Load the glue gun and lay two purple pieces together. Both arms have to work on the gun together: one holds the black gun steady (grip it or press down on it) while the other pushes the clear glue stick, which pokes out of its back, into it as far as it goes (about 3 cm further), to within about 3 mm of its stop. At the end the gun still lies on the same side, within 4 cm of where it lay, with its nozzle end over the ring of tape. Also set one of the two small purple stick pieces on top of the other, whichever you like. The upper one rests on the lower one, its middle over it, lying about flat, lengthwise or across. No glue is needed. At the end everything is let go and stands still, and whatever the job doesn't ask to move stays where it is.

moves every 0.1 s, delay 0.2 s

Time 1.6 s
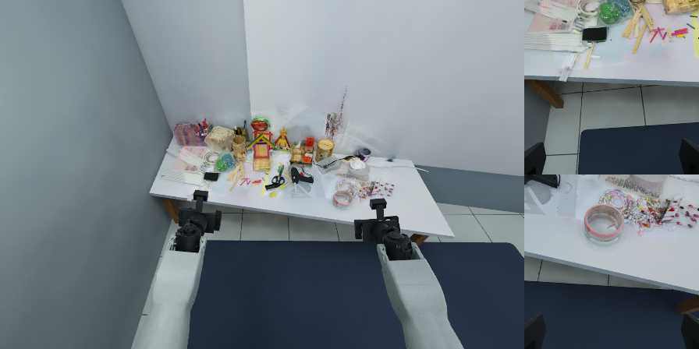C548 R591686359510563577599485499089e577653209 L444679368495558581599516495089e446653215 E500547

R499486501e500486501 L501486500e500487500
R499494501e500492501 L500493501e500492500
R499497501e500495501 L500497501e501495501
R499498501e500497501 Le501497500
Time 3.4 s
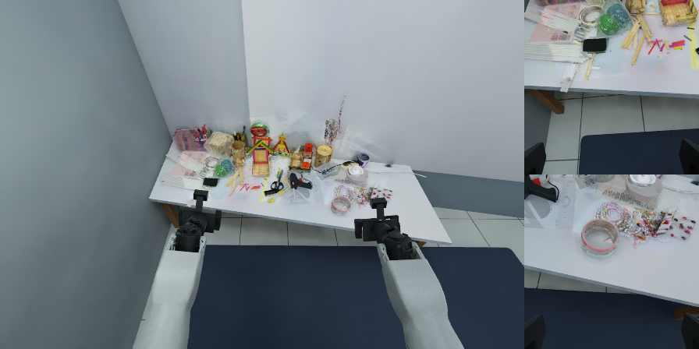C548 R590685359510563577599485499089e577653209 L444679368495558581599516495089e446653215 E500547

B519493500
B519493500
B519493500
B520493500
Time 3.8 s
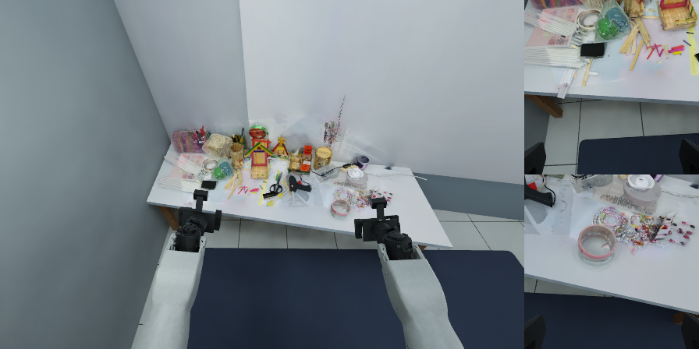C548 R590685359510563577599485499089e577653209 L444679368495558581599516495089e446653215 E500547

B520492500
B520492500
B520492500
B519493500
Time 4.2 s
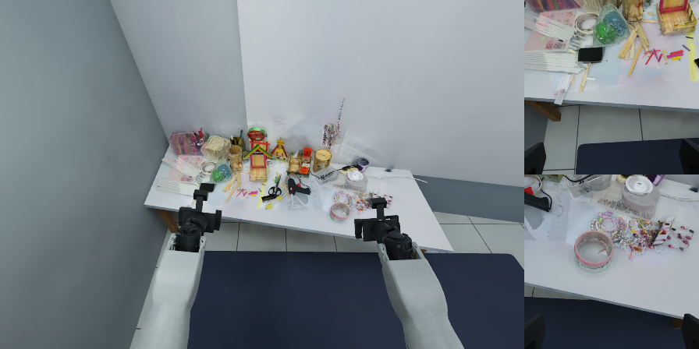C548 R590685359510563577599485499089e577653209 L444679368495558581599516495089e446653215 E500547

B519493500
B519493500
B519493500
B520493500
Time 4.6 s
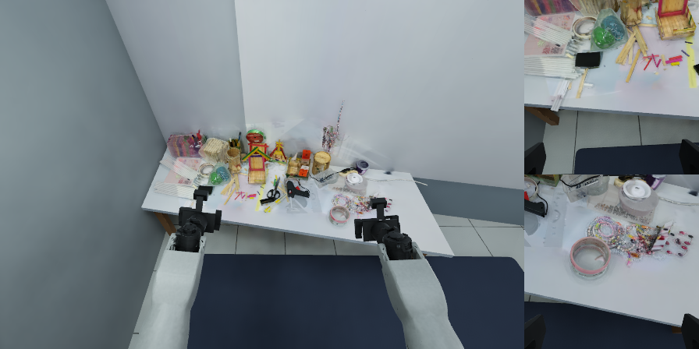C548 R590685359510563577599485499089e577653209 L444679368495558581599516495089e446653215 E500547

B520493500
B520493500
B520493500
B519493500
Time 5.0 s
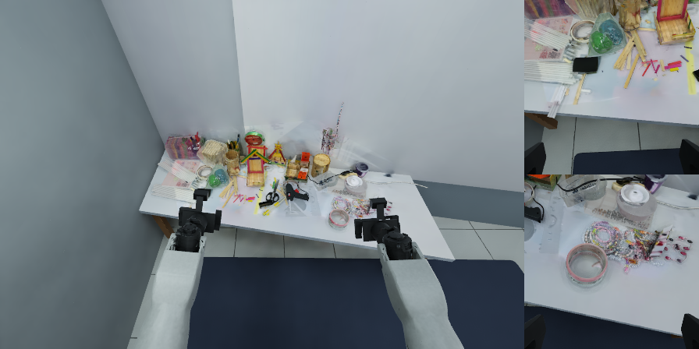C548 R590685359510563577599485499089e577653209 L444679368495558581599516495089e446653215 E500547

B519493500
B519493500
B519493500
B520493500
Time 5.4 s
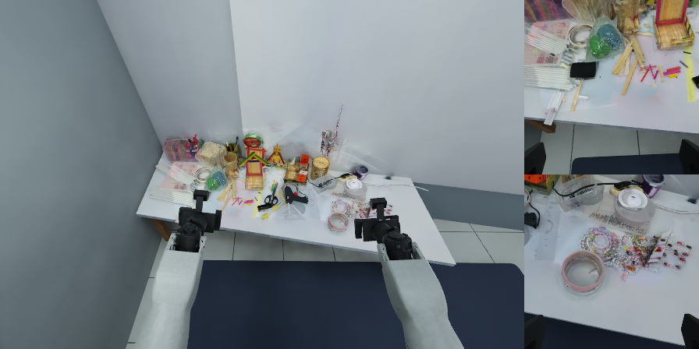C548 R590685359510563577599485499089e577653209 L444679368495558581599516495089e446653215 E500547

B520493500
B520493500
B520492500
B520492500
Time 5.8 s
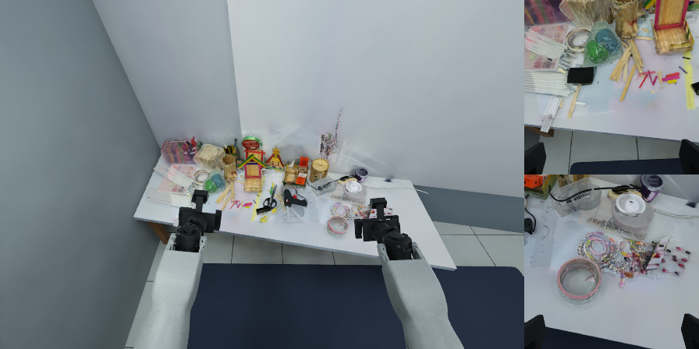C548 R590685359510563577599485499089e577653209 L444679368495558581599516495089e446653215 E500547

B519492500
B519493500
B519493500
B519493500
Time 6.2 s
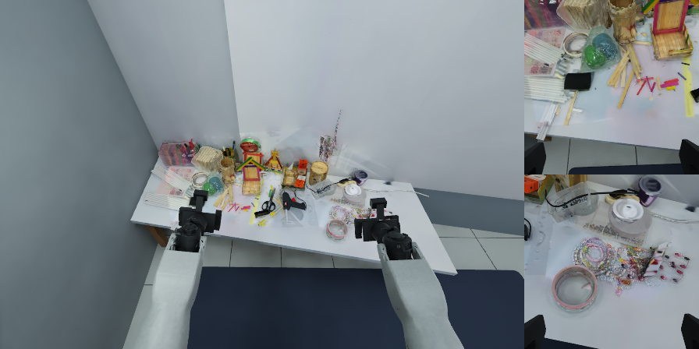C548 R590685359510563577599485499089e577653209 L444679368495558581599516495089e446653215 E500547

B520493500
B520493500
B520493500
B520493500
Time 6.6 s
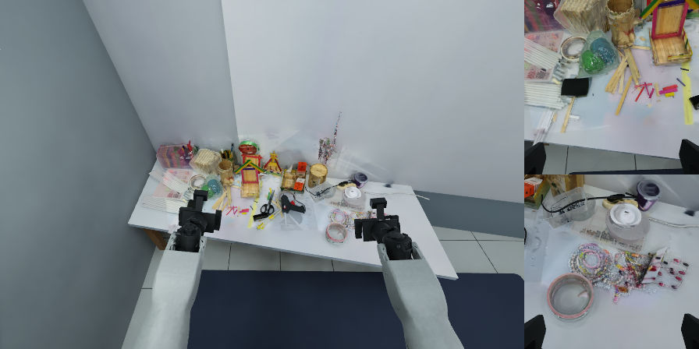C548 R590685359510563577599485499089e577653209 L444679368495558581599516495089e446653215 E500547

B519493500
B519493500
B519493500
B519493500
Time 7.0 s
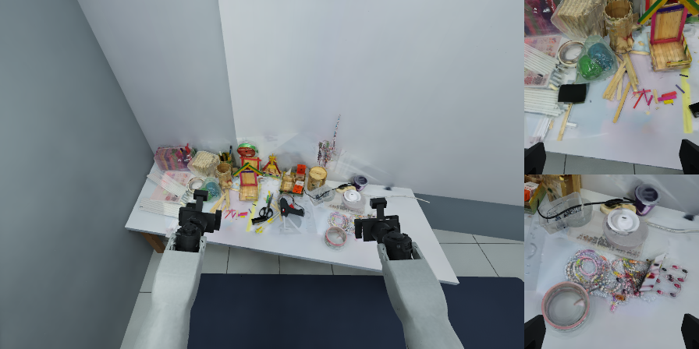C548 R590685359510563577599485499089e577653209 L444679368495558581599516495089e446653215 E500547

B520493500
B520493500
B520493500
B520492500
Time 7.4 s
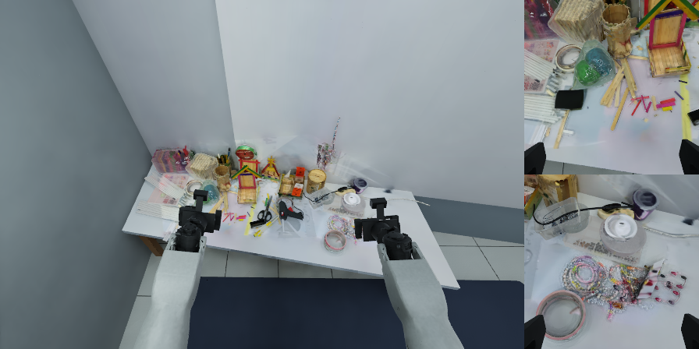C548 R590685359510563577599485499089e577653209 L444679368495558581599516495089e446653215 E500547

B519492500
B519492500
B519493500
B520493500
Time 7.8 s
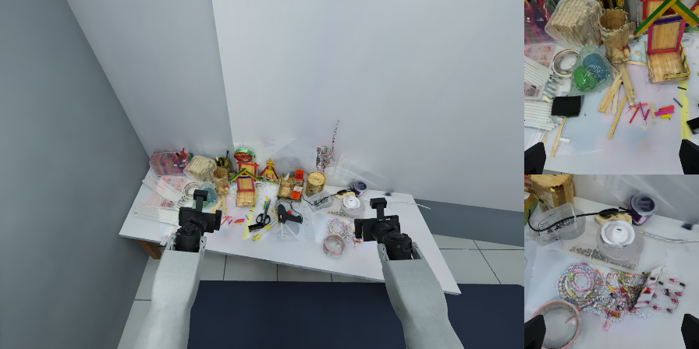C548 R590685359510563577599485499089e577653209 L444679368495558581599516495089e446653215 E500547

B520493500
B520493500
B520493500
B519493500
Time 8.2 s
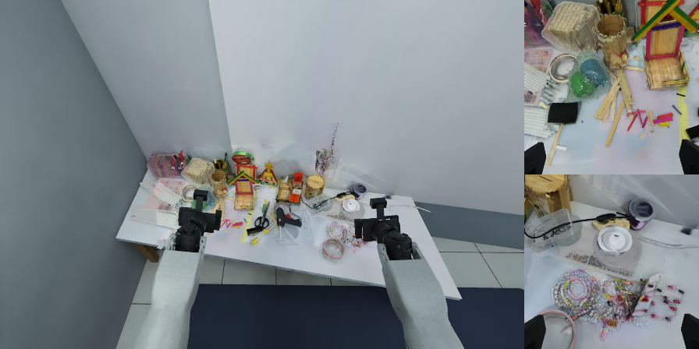C548 R590685359510563577599485499089e577653209 L444679368495558581599516495089e446653215 E500547

B519493500
B519493500
B519493500
B520493500
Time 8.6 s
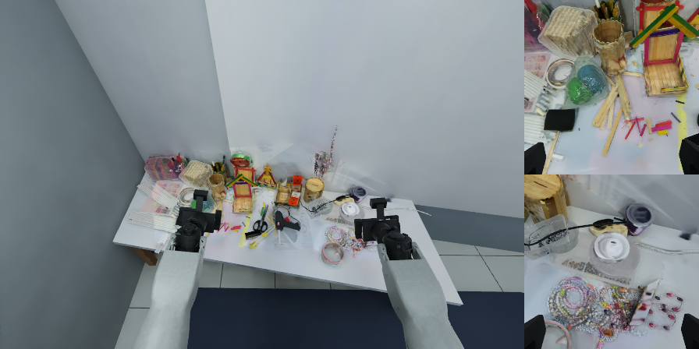C548 R590685359510563577599485499089e577653209 L444679368495558581599516495089e446653215 E500547

B520493500
B520493500
B520493500
B519493500
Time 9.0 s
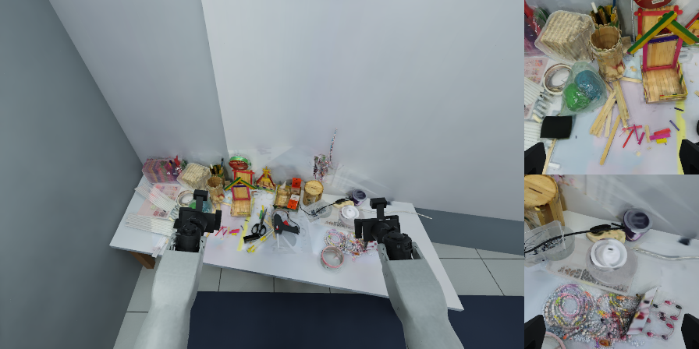C548 R590685359510563577599485499089e577653209 L444679368495558581599516495089e446653215 E500547

B519492500
B519492500
B519492500
B520493500
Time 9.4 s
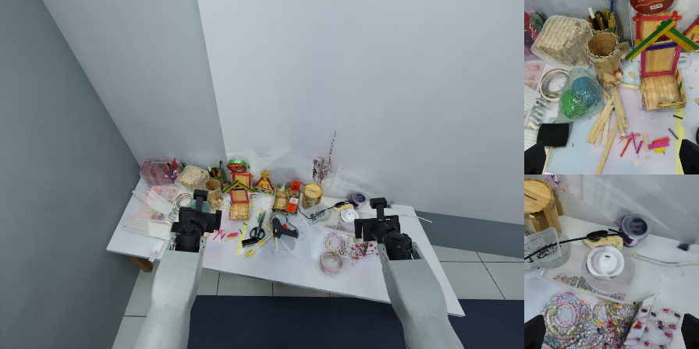C548 R590685359510563577599485499089e577653209 L444679368495558581599516495089e446653215 E500547

B520493500
B520493500
B520493500
B520493500
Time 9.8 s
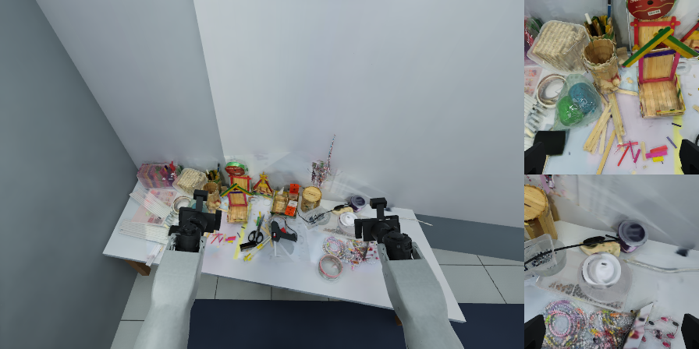C548 R590685359510563577599485499089e577653209 L444679368495558581599516495089e446653215 E500547

B519493500
B519493500
B519493500
B519493500
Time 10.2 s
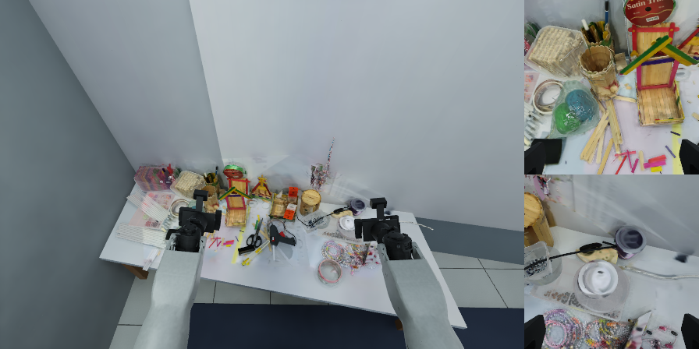C548 R590685359510563577599485499089e577653209 L444679368495558581599516495089e446653215 E500547

B520493500
B520493500
B520493500
B520493500
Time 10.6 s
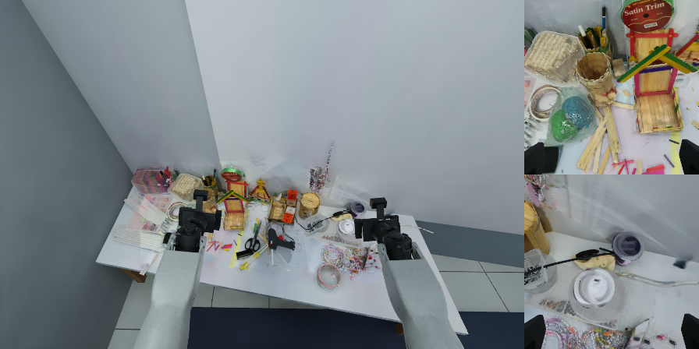C548 R590685359510563577599485499089e577653209 L444679368495558581599516495089e446653215 E500547

B519493500
B519492500
B519492500
B519492500
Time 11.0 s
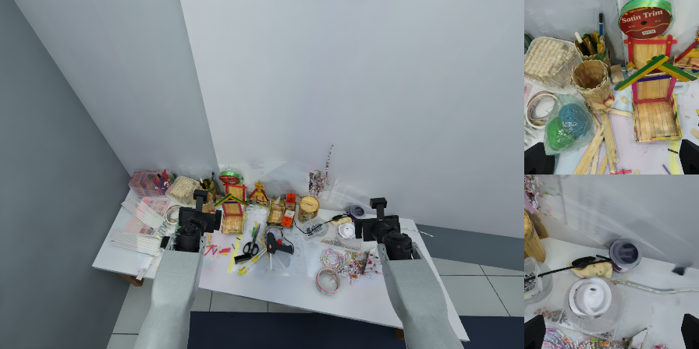C548 R590685359510563577599485499089e577653209 L444679368495558581599516495089e446653215 E500547

B520493500
B520493500
B520493500
B520493500
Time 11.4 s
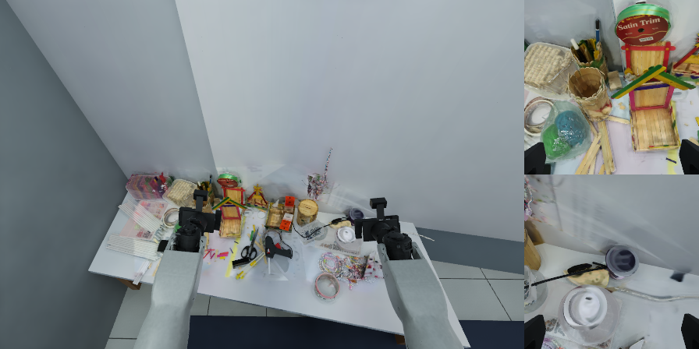C548 R590685359510563577599485499089e577653209 L444679368495558581599516495089e446653215 E500547

B519493500
B519493500
B519493500
B519493500
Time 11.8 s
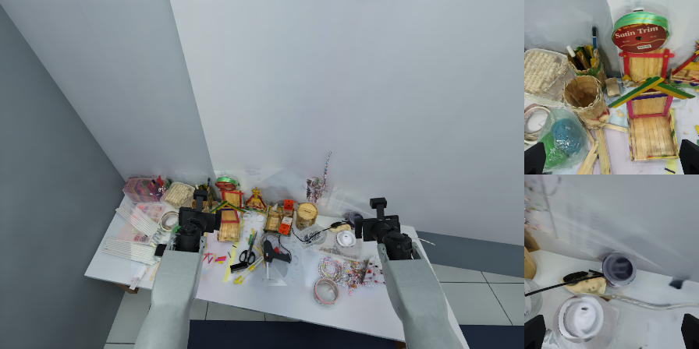C548 R590685359510563577599485499089e577653209 L444679368495558581599516495089e446653215 E500547

B520493500
B520493500
B520493500
B520493500
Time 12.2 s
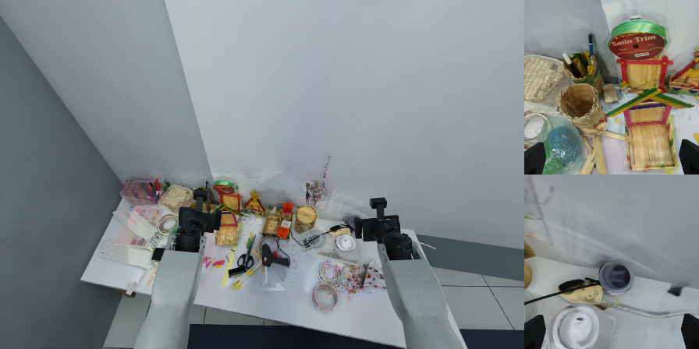C548 R590685359510563577599485499089e577653209 L444679368495558581599516495089e446653215 E500547

B519493500
B519493500
B519493500
B519493500
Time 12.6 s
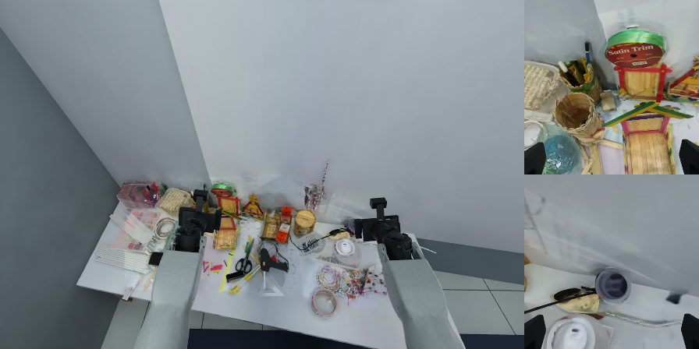C548 R590685359510563577599485499089e577653209 L444679368495558581599516495089e446653215 E500547

B520492500
B520492500
B520492500
B520493500
